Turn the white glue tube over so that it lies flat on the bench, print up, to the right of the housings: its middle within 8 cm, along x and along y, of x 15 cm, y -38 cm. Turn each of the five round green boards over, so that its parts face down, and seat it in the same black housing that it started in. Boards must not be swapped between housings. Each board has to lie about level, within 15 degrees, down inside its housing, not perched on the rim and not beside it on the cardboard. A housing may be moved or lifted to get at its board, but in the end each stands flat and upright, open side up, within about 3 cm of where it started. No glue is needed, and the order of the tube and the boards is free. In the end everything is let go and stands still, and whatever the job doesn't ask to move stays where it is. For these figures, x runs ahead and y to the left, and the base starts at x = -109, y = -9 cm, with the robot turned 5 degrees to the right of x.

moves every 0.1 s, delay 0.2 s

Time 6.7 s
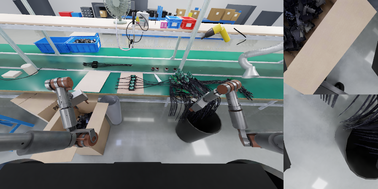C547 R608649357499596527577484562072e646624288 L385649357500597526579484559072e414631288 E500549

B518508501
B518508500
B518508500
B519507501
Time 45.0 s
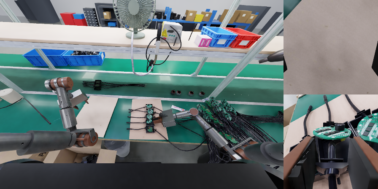C547 R528663334412547498526552581024e633636270 L387648358500597526579484559072e415630290 E500549

R498496500461523497500
R499497501462523499500
R499500500461523499500
R499499500460524499500
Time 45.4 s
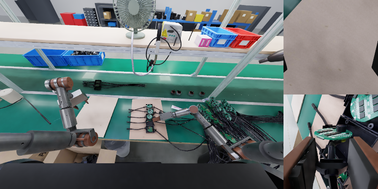C547 R528661334414551498550584521024e630637271 L387648358500597526579484559072e415630290 E500549

R499499499459524502500
R499500500459524504500
R499501499459521506500
R499501499460520508500
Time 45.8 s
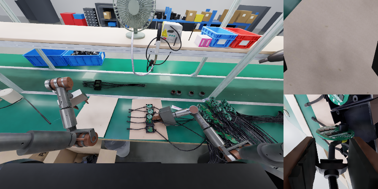C547 R527661334413549498542575449024e625639267 L387648358500597526579484559072e415630290 E500549

R500501500462518508500
R500501499465515509500
R500502500468512507500
R500502499471510504500
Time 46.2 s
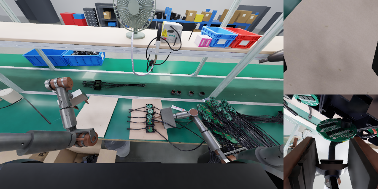C547 R527661334407537498518539410024e620641263 L387648358500597526579484559072e415630290 E500549

R499501500474509502500
R499502500476508500500
R500501500487504500500
hold
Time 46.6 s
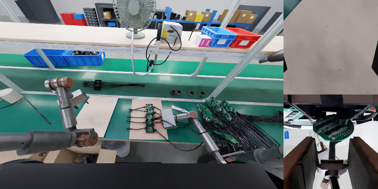C547 R527662334405531498501496400024e616642260 L387648358500597526579484559072e415630290 E500549

hold
hold
hold
hold
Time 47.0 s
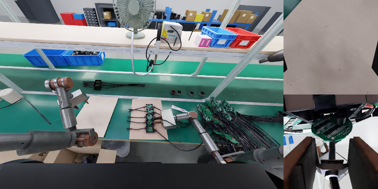C547 R527663334405531498499489401024e615642260 L387648358500597526579484559072e415630290 E500549

hold
R501502500500500497500
R503505500500500493500
R503505500501500493500
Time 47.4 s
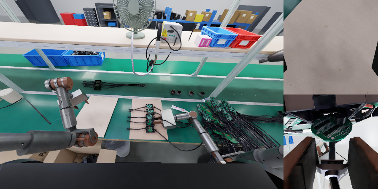C547 R527663333406533498499489401024e616642260 L387648358500597526579484559072e415630290 E500549

R503505500501500493500
R502504500500500493500
R502504501501500493500
R502505501503499493500
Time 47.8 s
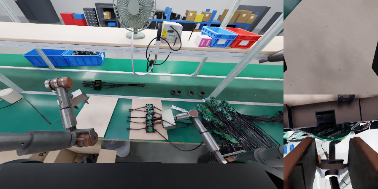C547 R529666333410543498497490401024e617642261 L387648358500597526579484559072e415630290 E500549

R502505500504498493500
R501504500505497493500
R501504500506496493500
R501502500516489495500
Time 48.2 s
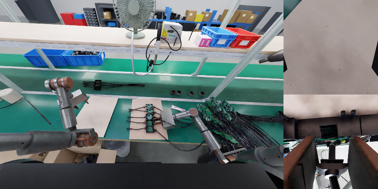C547 R530668333415553498500496400024e619641264 L387648358500597526579484559072e415630290 E500549

R500500501525483498500
R500500501530478495500
R501500500534474491500
R501498502534473492500
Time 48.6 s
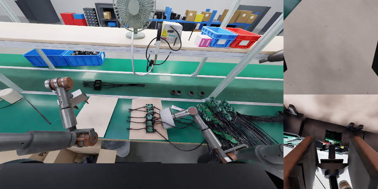C547 R530669333419559498520524405024e622640267 L387648358500597526579484559072e415630290 E500549

R500498501533472493500
R500498501533471495500
R501498501532470496500
R501499501531471497500
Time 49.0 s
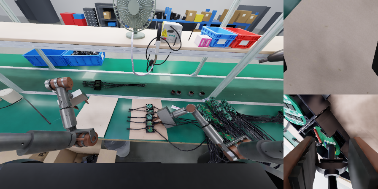C547 R530668334427568499558561446024e628637274 L387648358500597526579484559072e415630290 E500549

R501500501531473499500
R502500500531473500500
R502500499531473499500
R502501499532475502500
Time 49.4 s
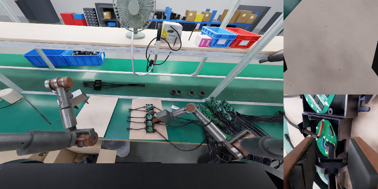C547 R530668334429570502570570512024e634633278 L387648358500597526579484559072e415630290 E500549

R502502499532475506500
R504505498532479510500
R504506498533482513500e513504466
R504508496530486512500
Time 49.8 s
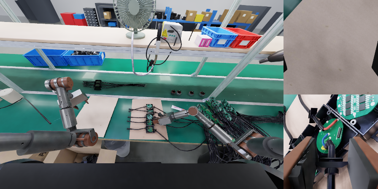C547 R530667334422562508549552571024e640632275 L387648358500597526579484559072e415630290 E500549

R503506497527489513500
R503505497522491510500
R502505498519494508500
R500503499514497506500e486508482
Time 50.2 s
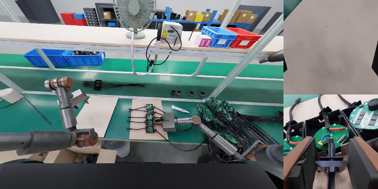C547 R532670333409539514521514597024e642635260 L387648358500597526579484559072e415630290 E500549

R500502499508499504500
R500501499504499502500
hold
hold
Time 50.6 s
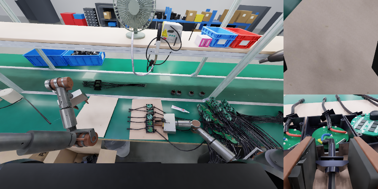C547 R532670333406530517517500598024e638637255 L387648358500597526579484559072e415630290 E500549

hold
hold
hold
hold
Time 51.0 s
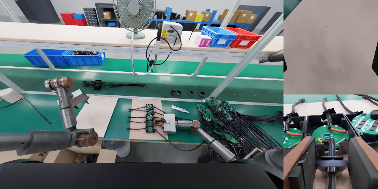C547 R532671333406530517517500598024e638637255 L387648358500597526579484559072e415630290 E500549

hold
R500500500500500500514
R500499500500500500509
hold
hold
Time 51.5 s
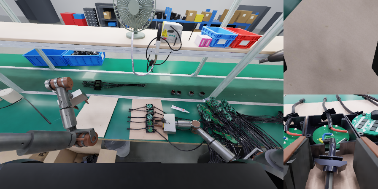C547 R532671333406530516517500598034e638637255 L387648358500597526579484559072e415630290 E500549

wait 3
R500495500
R501489499
R503486499500499499500
R504486499500498498500
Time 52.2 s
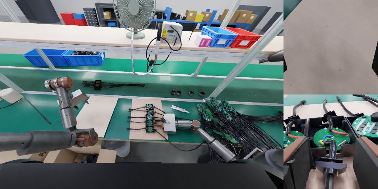C547 R531669333406530516517501598033e639637255 L387648358500597526579484559072e415630290 E500549

R506488502500497497500
R508490506500497497500
R512492519500495496500
R515493530500494495500
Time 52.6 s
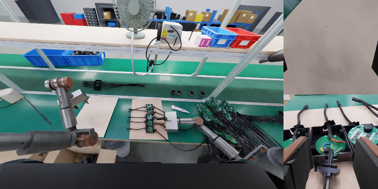C547 R534664334407533514515501599033e643634260 L387648358500597526579484559072e415630290 E500549

R509495529501496496500
R503499521500497497500
R499504513
R496507509
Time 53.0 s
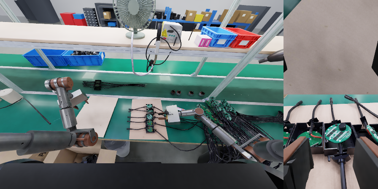C547 R538662343408539506507500600033e644631272 L387648358500597526579484559072e415630290 E500549

R494510504
R493509502
R496505501
hold
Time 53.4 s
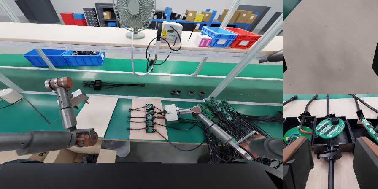C547 R537665346408540505506501600033e641631275 L387648358500597526579484559072e415630290 E500549

hold
hold
R497501500501498503500
R493503500501497506500
R492505501500498506500
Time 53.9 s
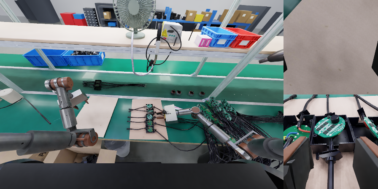C547 R536667346408538504505500600033e639632275 L387648358500597526579484559072e415630290 E500549

R491506501500498506500
R492506501499499504500
R494506500
R496505500
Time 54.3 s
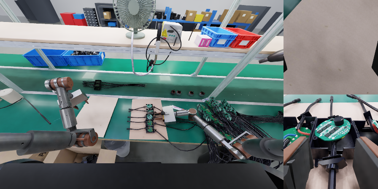C547 R533669346405531502502500600033e634634276 L387648358500597526579484559072e415630290 E500549

R497505500
R498502500501500500494
R499500500500500500494
R500500500500500500488
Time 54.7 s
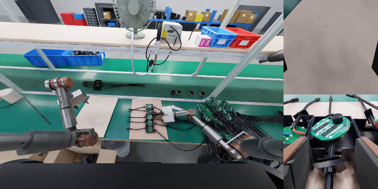C547 R531671347405530502502500600031e631635276 L387648358500597526579484559072e415630290 E500549

R500500500500500500488
R500500500500500500488
R500500500500500500494
R500500500500500500494
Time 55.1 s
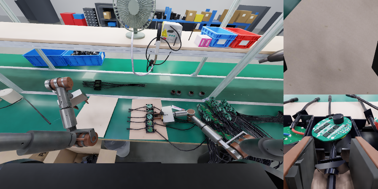C547 R531671347405530502502500600026e631635276 L387648358500597526579484559072e415630290 E500549

R500500500500500500494
R500500500500500500504
hold
hold
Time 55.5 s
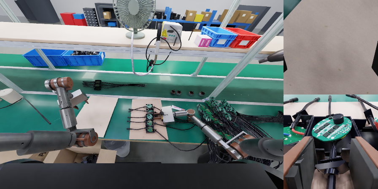C547 R531671347405530502502500600026e632635277 L387648358500597526579484559072e415630290 E500549

R499494500498500497500
R499489501496501494500
R499488502494502495500
R499489502492503496500
R499490501489505496500
